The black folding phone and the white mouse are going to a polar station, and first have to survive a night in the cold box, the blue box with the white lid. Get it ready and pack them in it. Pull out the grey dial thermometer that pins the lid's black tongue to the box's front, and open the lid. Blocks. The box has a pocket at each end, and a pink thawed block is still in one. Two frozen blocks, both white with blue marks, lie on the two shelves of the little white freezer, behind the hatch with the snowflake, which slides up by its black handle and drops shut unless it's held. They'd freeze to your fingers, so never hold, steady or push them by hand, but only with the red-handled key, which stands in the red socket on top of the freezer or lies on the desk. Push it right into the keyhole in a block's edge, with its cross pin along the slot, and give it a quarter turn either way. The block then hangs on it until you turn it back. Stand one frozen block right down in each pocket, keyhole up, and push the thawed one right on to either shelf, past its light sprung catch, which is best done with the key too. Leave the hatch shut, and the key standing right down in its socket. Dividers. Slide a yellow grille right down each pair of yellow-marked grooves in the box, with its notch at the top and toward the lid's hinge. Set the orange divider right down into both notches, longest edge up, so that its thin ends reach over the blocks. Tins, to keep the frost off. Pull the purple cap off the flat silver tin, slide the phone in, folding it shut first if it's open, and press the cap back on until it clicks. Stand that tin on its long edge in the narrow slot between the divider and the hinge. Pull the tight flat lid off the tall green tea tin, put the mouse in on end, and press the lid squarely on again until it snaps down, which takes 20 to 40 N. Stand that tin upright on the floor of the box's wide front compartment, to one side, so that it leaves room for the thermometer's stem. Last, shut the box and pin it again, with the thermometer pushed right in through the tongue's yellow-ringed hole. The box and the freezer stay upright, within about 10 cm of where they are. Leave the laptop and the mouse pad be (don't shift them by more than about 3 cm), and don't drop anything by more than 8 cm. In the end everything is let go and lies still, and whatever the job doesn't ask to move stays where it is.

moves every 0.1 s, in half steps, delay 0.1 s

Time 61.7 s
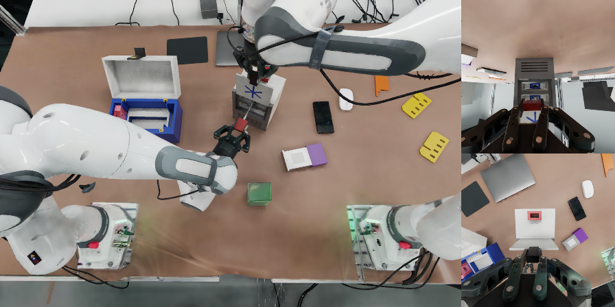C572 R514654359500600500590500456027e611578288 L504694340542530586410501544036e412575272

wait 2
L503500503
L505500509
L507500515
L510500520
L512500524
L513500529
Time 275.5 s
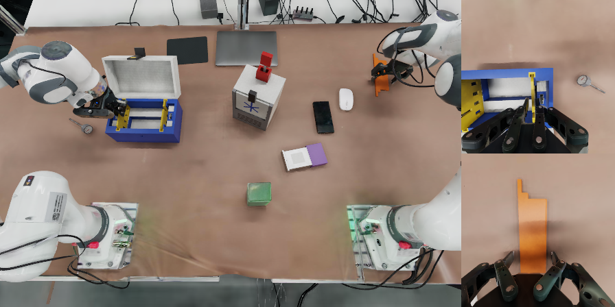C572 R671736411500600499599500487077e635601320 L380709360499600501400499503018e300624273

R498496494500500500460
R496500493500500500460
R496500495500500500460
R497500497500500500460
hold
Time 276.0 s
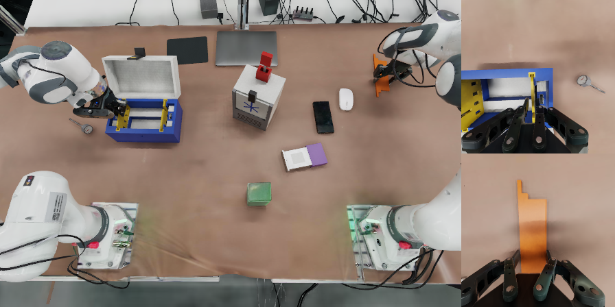C572 R671736410500600499599500486060e635601320 L380709360499600501400499503018e300624272

hold
hold
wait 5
R499464503 L500482500500500500510
R499430503 L500464500500500500510
R477412494503502503490 L498456501500500500509
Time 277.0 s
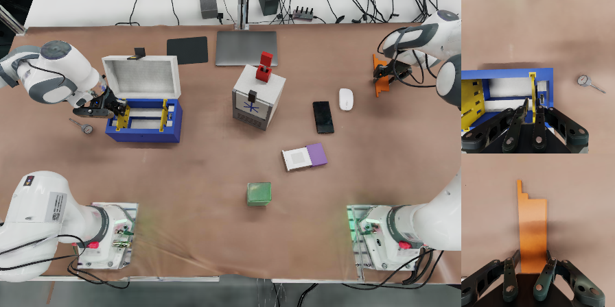C572 R671734410500600500599500487060e635600319 L381708360500600501400500502023e300624272

R459406483504502505490 L494456500
R443412472502502508490 L491460499
R453438471 L489474497
R432438464502504508490 L509446495497494497500
R413434462505506511490 L529416491499488490500
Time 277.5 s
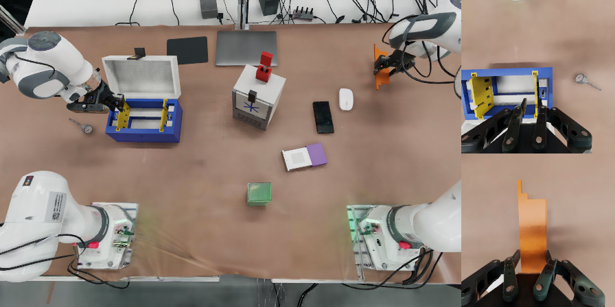C572 R662720410495600504599505487060e633590310 L382700360503600502400503502028e300622271

R391424458509506516490 L558394490500480479500
R374414459512506519490 L579386490501472470500
R368408459515506521490 L597396489499466463500
R368406459515508521490 L611406493499464456500e494528506
R371406461516508518490 L623414499500464452500e492536515
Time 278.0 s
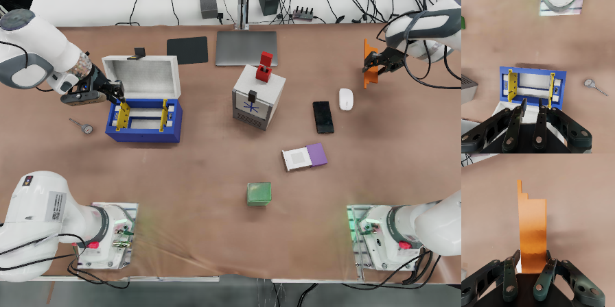C572 R640707403485598510598516486060e632579298 L395681358518598503402518490028e300619270

R373406462516508518490 L635420504502464451500
R389416467514506517490 L629432504503468457500
R406426473511506515490 L620444503505474461500
R420434479510506514490 L607450502506476465500
R445450490509506510490 L578464503506482473500e496530522
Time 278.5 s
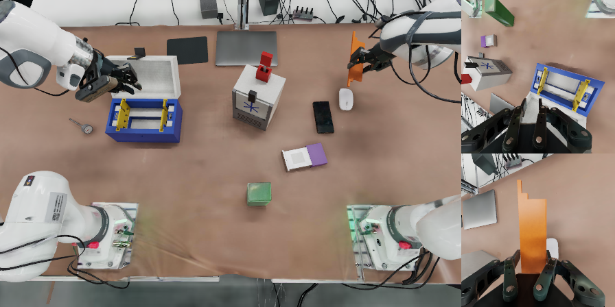C572 R616693396475595519595528485060e632570282 L417667360540591512413542473028e301619272

R443452492509504510490 L573468507509482474500e498528520
R437448492509504510490 L574468510511482476500
R426442491509504510490 L584468514515480472500
R437448494507504508490 L570478510510484478500
R435444493507504510490 L574488509510486478500
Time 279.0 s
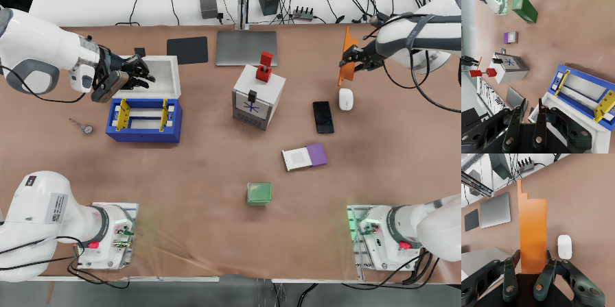C572 R604686393470592523593534486060e633567275 L431660362552582523424557468028e302619275

R435442493507504510490 L577494512509486476500
R429438493510504512490 L588498515510484472500
R440446496507504510490 L573502511507486477500
R437444492507504510490 L567526515504490486500
R432442492507502510490 L562546525502492493500
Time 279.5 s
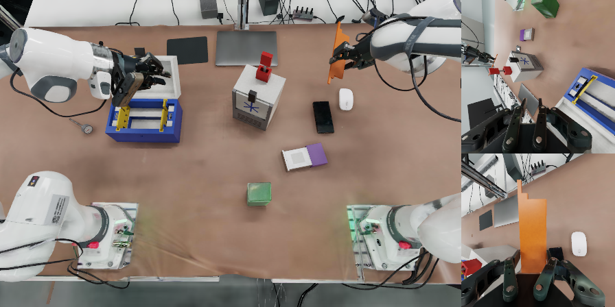C572 R592678390465590527591539488060e634566269 L444658363561572532435569468028e304620282

R424436492509502510490 L565562534501494496500
R437444494507502508490 L555552535
R435444493507502508490 L539532532
R432442492507502508490 L521514527502494499500
R426438491507502508490 L509504522502492499500
